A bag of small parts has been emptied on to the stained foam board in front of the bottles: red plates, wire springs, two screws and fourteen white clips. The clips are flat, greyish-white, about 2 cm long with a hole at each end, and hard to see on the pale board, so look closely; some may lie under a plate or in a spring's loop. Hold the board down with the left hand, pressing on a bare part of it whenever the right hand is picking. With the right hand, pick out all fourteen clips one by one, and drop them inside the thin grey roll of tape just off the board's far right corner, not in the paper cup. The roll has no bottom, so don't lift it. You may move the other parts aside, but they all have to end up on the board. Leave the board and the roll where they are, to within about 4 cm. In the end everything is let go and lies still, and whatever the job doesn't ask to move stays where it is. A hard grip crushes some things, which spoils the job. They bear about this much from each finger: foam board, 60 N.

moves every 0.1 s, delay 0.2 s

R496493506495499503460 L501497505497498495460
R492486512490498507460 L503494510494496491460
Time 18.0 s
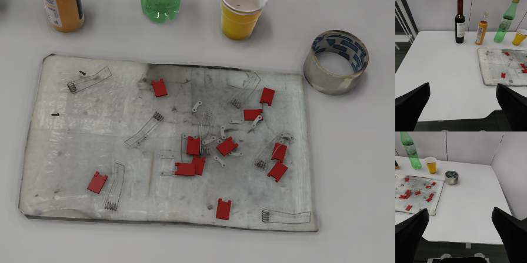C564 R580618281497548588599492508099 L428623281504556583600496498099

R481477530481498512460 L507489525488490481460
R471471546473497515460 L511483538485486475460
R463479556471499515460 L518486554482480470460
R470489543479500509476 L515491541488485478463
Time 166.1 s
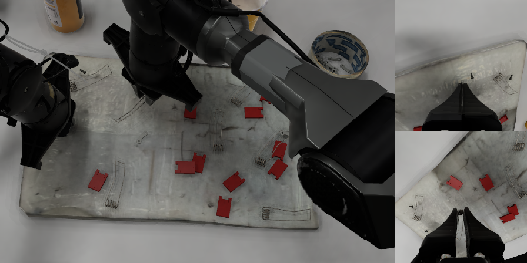C564 R495665346492599507577511437009 L467674338512596525522473594000

R497514503 L494514490495499502500
R499506503 L494514490495499502500
R499503503501500500490 L493514490495499502500
R499502502 L493514490495499502500
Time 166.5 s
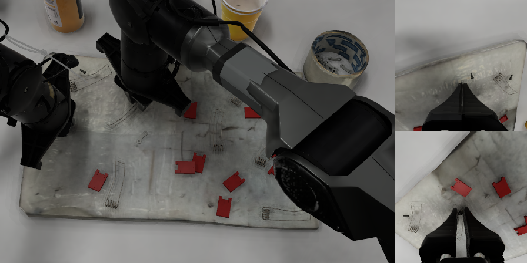C564 R493672348493600505577509437009 L467674338512596525522473594000

R499502502501500500504 L494514490495499502500
R500503502 L493514490495499502500
R500502502 L494514490495499502500
R500502501500500500490 L494514490495499502500
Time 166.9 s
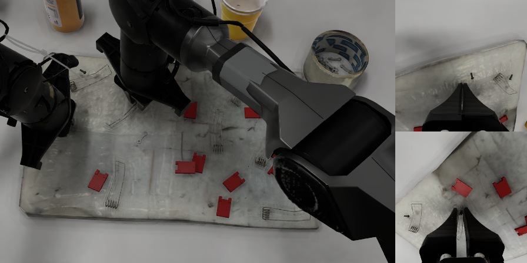C564 R493672348493600506577509437009 L467674338512596525522473594000

R500502501 L493514490495499502500
R500501501500500500504 L494514490495499502500
L494514490495499502500
L493514490495499502500
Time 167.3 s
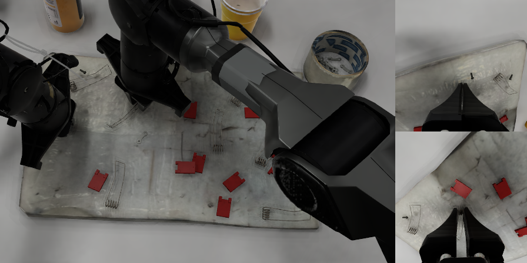C564 R493672348493600505578509438009 L467674338512596525522473594000

R499499500500500500490 L494514490495499502500
R500500500 L494514490495499502500
R500500500500500500504 L493514490495499502500
L494514490495499502500
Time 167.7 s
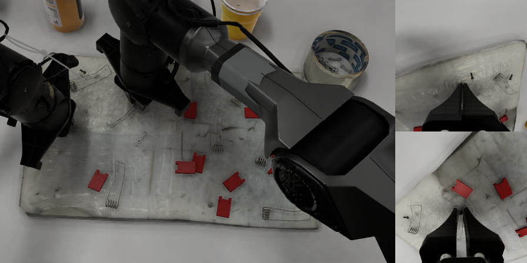C564 R493672348493600506578509438009 L467674338512596525522473594000

L494514490495499502500
R500500499500500500514 L493514490495499502500
R500500500500500500506 L493514490495499502500
L493514490495499502500
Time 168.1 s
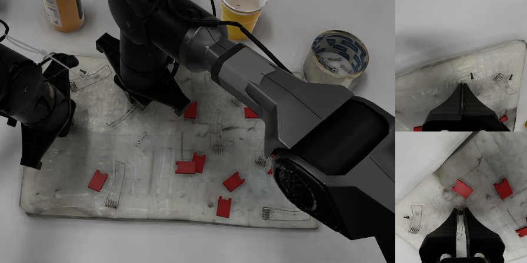C564 R492672348493600506578509438012 L467674338512596525522473594000

L494514490495499502500
L494514490495499502500
L493514490495499502500
L493514490495499502500
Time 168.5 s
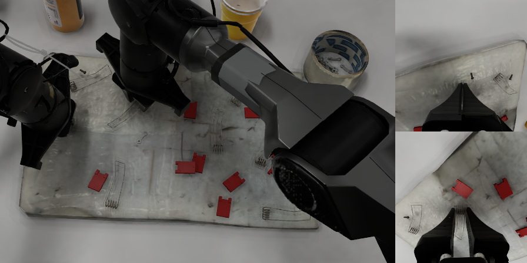C564 R493672348493600506578509438015 L467674338512596525522473594000

R500494500501500501500 L493514490495499502500
R500487500502500502500 L494514490495499502500
R503477490501497502500 L493514490495499502500
R505468481501494501500 L493514490495499502500
R506478472501492502500 L494514490495499502500
R505492466501491503500 L493514490495499502500
R501504473501493503500 L493514490495499502500
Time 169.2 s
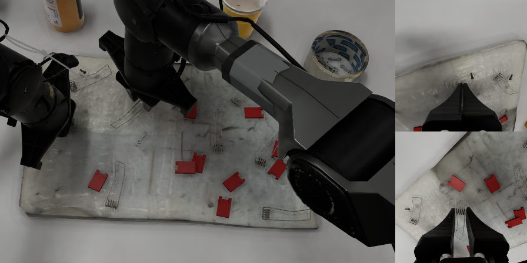C564 R494666345492600506579510439015 L467674338512596525522473594000

R497509483501496502500 L494514490495499502500
R495505493 L493514490495499502500
R496500497 L493514490495499502500
R497497499 L494514490495499502500
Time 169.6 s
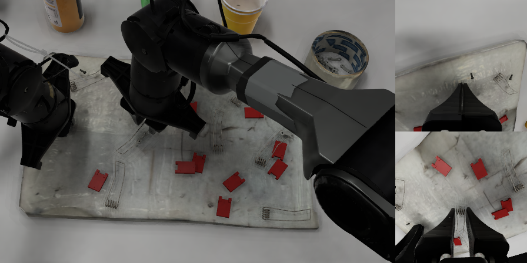C564 R496667337491599506583511445015 L467674338512596525522473594000

R498497499 L493514490495499502500
R498497499 L493514490495499502500
R498497500 L494514490495499502500
R499497500 L493514490495499502500
R499498499 L493514490495499502500
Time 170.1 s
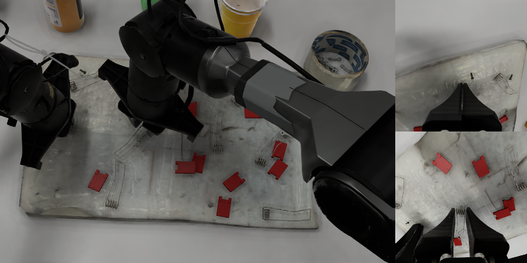C564 R495668336491599507583512445015 L467674338512596525522473594000

L494514490495499502500
L494514490495499502500
L493514490495499502500
L493514490495499502500
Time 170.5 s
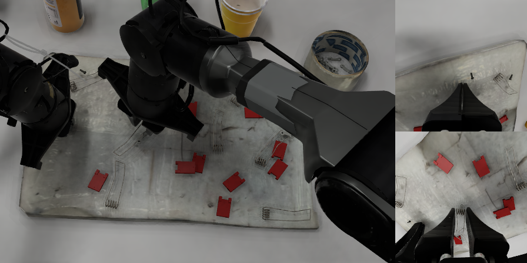C564 R495667336490599507583512445015 L467674338512596525522473594000

R502502503 L494514490495499502500
R505503506 L494514490495499502500
R504504505 L493514490495499502500
R503506504 L493514490495499502500
R501508502 L493514490495499502500
R500510500 L494514490495499502500
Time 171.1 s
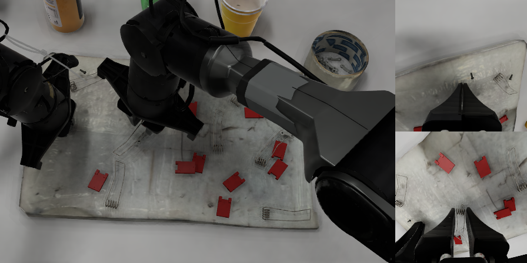C564 R495667337489599507583513446015 L467674338512596525522473594000

R501513499 L493514490495499502500
R501516499 L494514490495499502500
R501517499 L494514490495499502500
R501517500 L493514490495499502500
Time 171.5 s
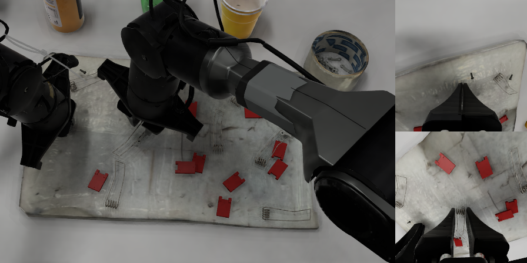C564 R495668337489599508583514446015 L467674338512596525522473594000

R501518500 L493514490495499502500
R501520499 L494514490495499502500
R501516499 L494515490495499502500
R502514499 L493515490495499502500
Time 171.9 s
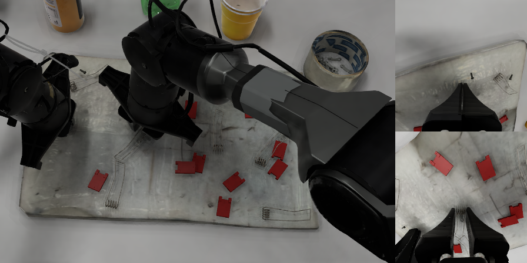C564 R495672337489599508583514446015 L467674338512596525522473594000

R502512498498500499484 L493514490495499502500
R502512498498500498484 L494515490495499502500
R503512497498500498491 L494515490495499502500
R504511497498500498492 L494515490495499502500
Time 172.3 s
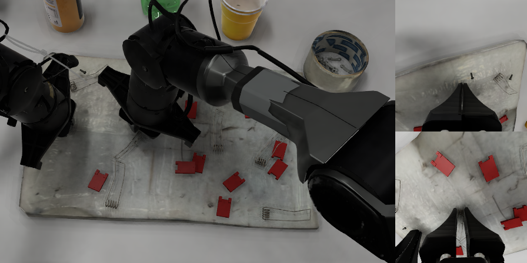C564 R494673337488599509583515446009 L467674338512596525522473594000

R503510497498500498492 L493515490495499502500
R503504498 L494515490495499502500
R503498498 L493515490495499502500
R502487498 L493515490495499502500
R501476499 L494515490495499502500
R501472499 L494514490495499502500
R500470501 L493514490495499502500
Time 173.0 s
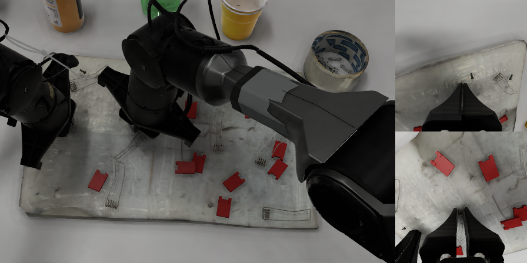C564 R494672337489599508583514446009 L467674338512596525522473594000

R499474502 L493514490495499502500
R498479503 L493514490495499502500
R498483503 L493514490495499502500
R497485503 L494513490495499502500
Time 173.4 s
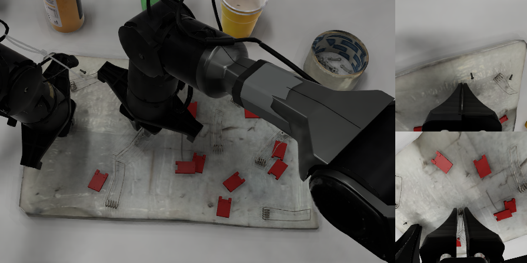C564 R495669336491599505584511446009 L467674338512596525521473594000

R498485503 L493513490495499502500
R497485503 L493513490495499502500
R498488503 L494513490495499502500
R499492502 L493513490495499502500
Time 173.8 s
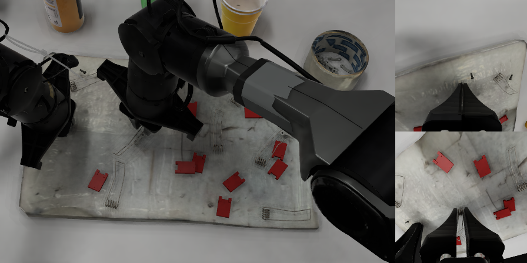C564 R495667336490599506584511446009 L467674338512596525521473594000

R500497501 L493513490495499502500
L494512490495499502500
L493512490495499502500
L493512490495500502500
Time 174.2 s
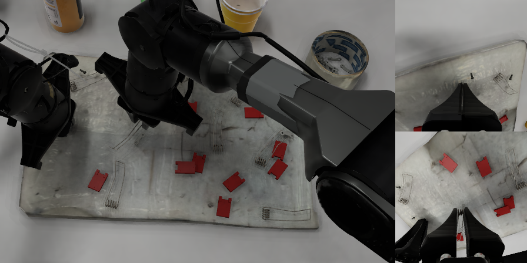C564 R494665337489599507584513447009 L467674338512596525521473594000

R498501507 L493512490495499502500
R497502514 L494512490495499502500
R495507525 L493511490495499502500
R495514534499501498492 L493511490495499502500
R498523528499500497492 L493511490495500502500
R501528518498500496492 L493511490495499502500
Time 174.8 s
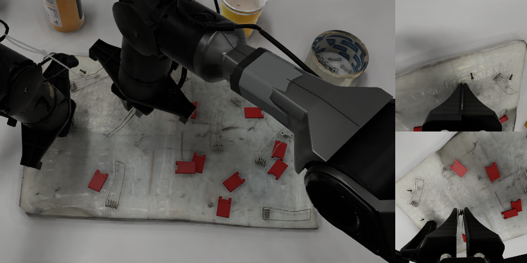C564 R491664342488599509583515446009 L467674338512596525522473594000

R503526508498499496492 L493511490495499502500
R503521504498499496492 L493511490495499502500
R504513503498499497492 L493511490495499502500
R504508502 L493510490495499502500
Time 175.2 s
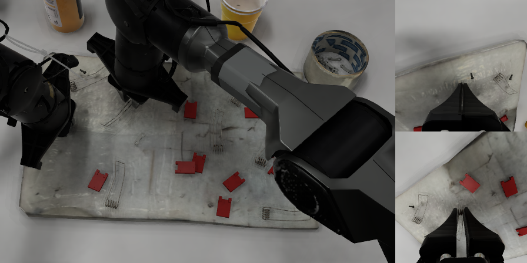C564 R490671348490599507583512445009 L467674338512596525522473594000

R504506502 L493510490495499502500
R504505502 L493510490495499502500
R504506502 L494510490495499502500
R504506502 L494510491496499502500
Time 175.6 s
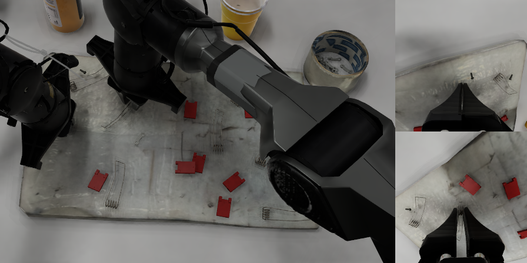C564 R490672348491599506583511445009 L467674338512596525522473594000

R504505502 L494510491496499502500
R503503501 L494510491496499502500
R502502501 L493510490495499502500
R502502500 L493510490495500502500
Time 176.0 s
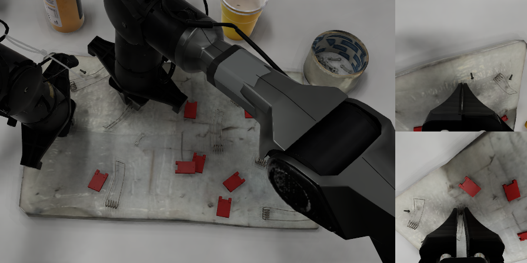C564 R491673348491599505583510446009 L467674338512596525521473594000

R501502500 L494510490495500502500
R501502500 L494510490495499502500
R501502500 L494510490495499502500
L494510491496499502500
R501501500501500500518 L494510491496500502500
R501501500501500500518 L494510491496500502500
R500494500502500501512 L493511490495500502500
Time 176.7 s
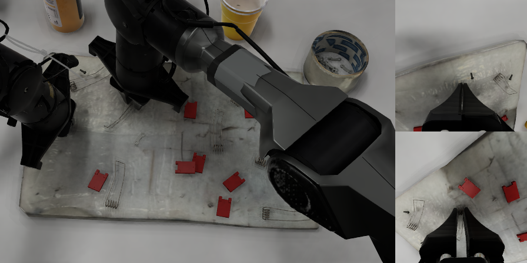C564 R491673348492600506583510446012 L467674338512596525521473594000

R499486500503500503500 L493511490495499502500
R502474490501501502489 L493511490495499502500
R503463482501501503489 L493511490495499502500
R502470472501501504494 L493511490495499502500
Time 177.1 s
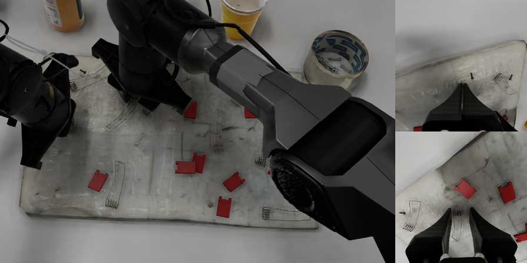C564 R492673347493600505584509446024 L467674338512596525521473594000

R501484464501501504500 L493511490495499502500
R495499470501502504500 L493511490495499502500
R489505479502501504500 L493511490495499502500
R488500490502501504500 L493511490495499502500
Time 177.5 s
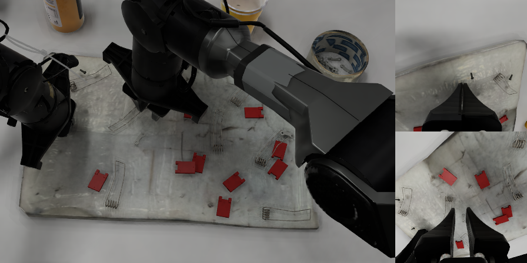C564 R497666340493600505583509445016 L467674338512596525521473594000

R489495495502501504500 L493511490495499502500
R490491497501501504500 L493511490495499502500
R491491498501501504500 L493511490495499502500
R491491497501501503500 L493511490495499502500
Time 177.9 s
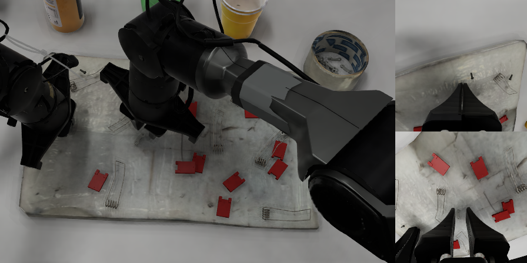C564 R496669336492600506583509445016 L467674338512596525521473594000

R492491498501501503500 L493511490495499502500
R493492499501501503500 L493511490495499502500
R494495499 L493511490495499502500
R496497499 L493511490495499502500
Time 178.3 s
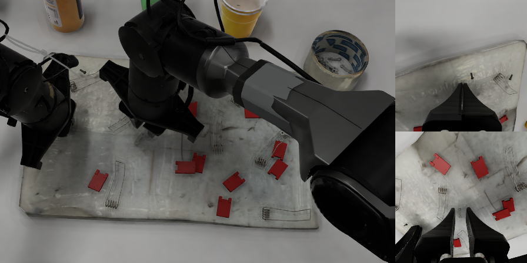C564 R495668336491599506582511444016 L467674338512596525521473594000

R498499500 L493511490495499502500
L493511490495499502500
L493511490495499502500
L493511490495499502500
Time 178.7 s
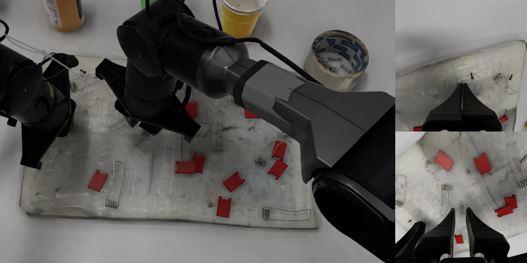C564 R494667336490599507582512444016 L467674338512596525521473594000

R497505497 L493511490495499502500
R494510493501500499500 L493511490495499502500
R495513493 L493511490495499502500
R498516494 L493511490495499502500
R502518498 L493511490495499502500
R504519500 L493511490495499502500
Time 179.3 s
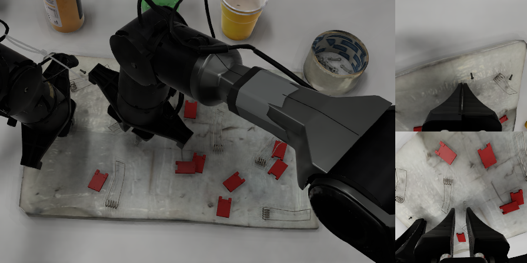C564 R491668334488599508582514444016 L467674338512596525521473594000

R505521500 L493511490495499502500
R505522500 L493511490495499502500
R505518499 L493511490495499502500
R505513499 L493511490495499502500
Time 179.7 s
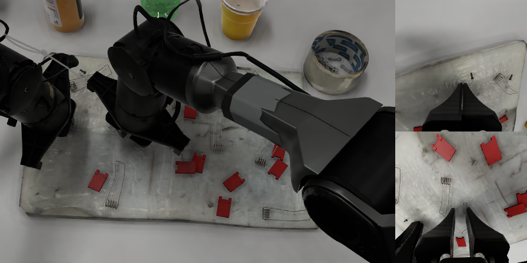C564 R491672334488599508582514444016 L467674338512596525521473594000

R505511499499499498484 L493512490495499502500
R505511499499499498484 L493512490495499502500
R505511499 L493512490495499502500
R506510498498499497500 L493512490495499502500
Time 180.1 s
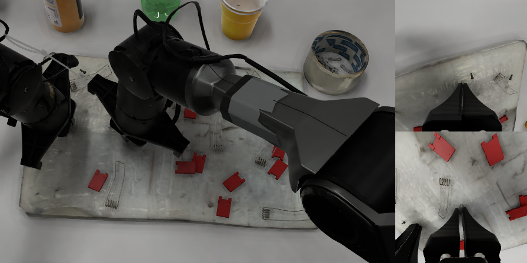C564 R491673334488599508582515444002 L467674338512596525521473594000

R506509498498499497500 L493512490495499502500
R506508499 L493513490495499502500
R505508499 L493513490495499502500
R505508499 L493513490495499502500
R505508499 L493513490495499502500
R505508499 L493514490495499502500
R505508499 L493514490495499502500
R505508499 L493514490495500502500
R505508499 L493515490495500502500
R505508499 L493515490495500502500
R503501499 L494515490495499502500
R500495500 L494515490495499502500
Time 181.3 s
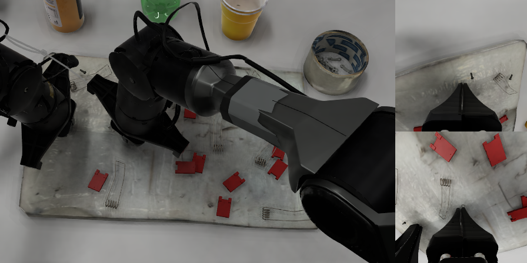C564 R491673334487599509582516444000 L467674338512596525522473594000

R500491501 L494515490495499502500
R500487500 L493515490495499502500
R502487501500500500520 L493515490495499502500
R502487502501500500520 L493515490495499502500
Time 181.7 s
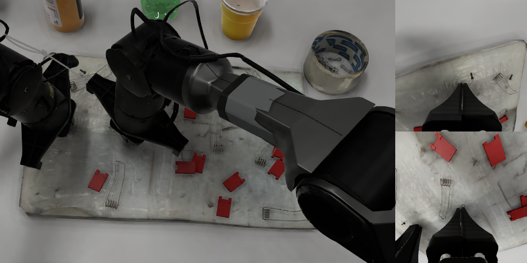C564 R491673334489599507582513444000 L467674338512596525522473594000

R501491503501500501514 L493515490495499502500
R501494502 L493515490495499502500
R501498502 L494514490495499502500
R501501503 L494514490495499502500
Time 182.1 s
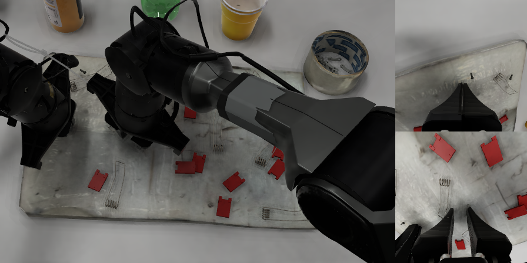C564 R491673334490599507582512445019 L467674338512596525522473594000

R501504502 L493514490495499502500
R501507502 L493514490495499502500
R501506502 L493514490495499502500
R501505502 L493515490495499502500
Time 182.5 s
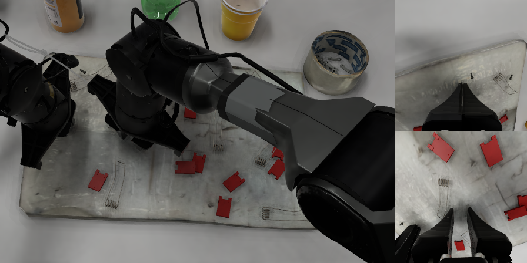C564 R491673334490599507582512445020 L467674338512596525522473594000

R501505502 L494515490495499502500
R501505502 L494515490495499502500
R501505502 L493515490495499502500
R501505502 L493515490495499502500
R501505502 L493515490495499502500
R501505502 L493515490495499502500
R501505502 L494515490495499502500
R501505502 L493515490495499502500
R501505502 L493515490495499502500
R501505502 L493515490495499502500
R501498502 L493515490495499502500
R501492502 L494516490495499502500
R501488502 L494515490495499502500
R502485502 L493515490495499502500
R504484502 L493515490495499502500
R508484501 L493515490495499502500
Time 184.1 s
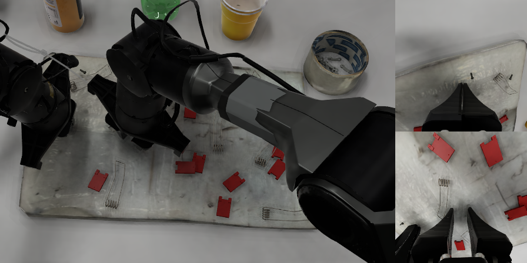C564 R491673334490599507582513445020 L467674338512596525522473594000

R509488501 L493515490495499502500
R509491501 L494514490495499502500
R505495503 L493514490495499502500
R501497504502500502500 L493514490495499502500
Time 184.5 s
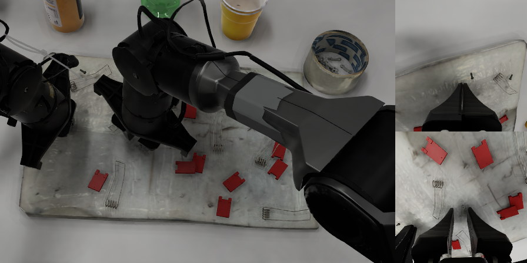C564 R494673333491599506582510444020 L467674338512596525522473594000

R498497505502500503500 L493514490495499502500
R498500505502500502500 L493513490495499502500
R498503505502500502500 L494513490495499502500
R498506505 L493513490495499502500
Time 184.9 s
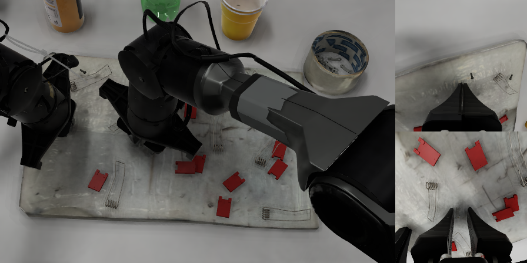C564 R495673332491599506582510444020 L467674338512596525522473594000

R498505505 L493513490495499502500
R498505505 L493514490495499502500
R498505505 L493514490495499502500
R498505505 L493514490495499502500
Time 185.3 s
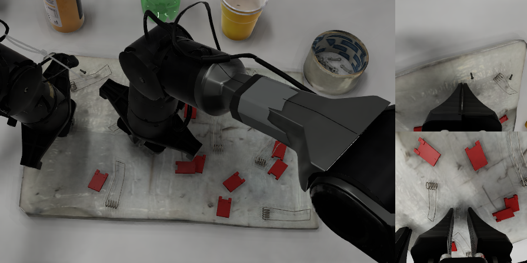C564 R495673332491599506582511444020 L467674338512596525522473594000

R498505505 L493514490495499502500
R498505505 L493514490495499502500
R498505505 L494514490495499502500
R498505505 L493514490495499502500
R498505505 L493514490495499502500
R498505505 L493514490495499502500
R498505505 L493514490495499502500
R498505505 L493514490495499502500
R497501506 L493514490495499502500
R495496507 L493514490495499502500
R496497507 L493515490495499502500
R496498507 L493515490495499502500
R497501506 L493514490495499502500
R498503505 L493514490495499502500
R498504505 L493514490495499502500
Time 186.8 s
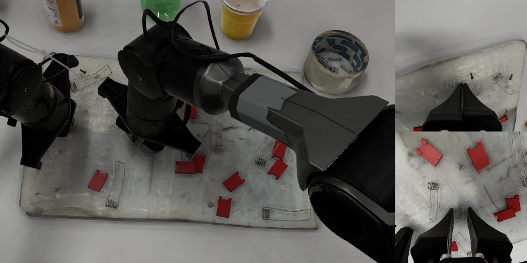C564 R495673333491599506582511444020 L467674338512596525522473594000

R498506505 L493514490495499502500
R498506505501500502480 L493514490495499502500
R498506505502500502480 L493514490495499502500
R497506505502500502492 L493514490495499502500
R499505503501500501495 L493514490495499502500
R499505503501500501495 L493514490495499502500
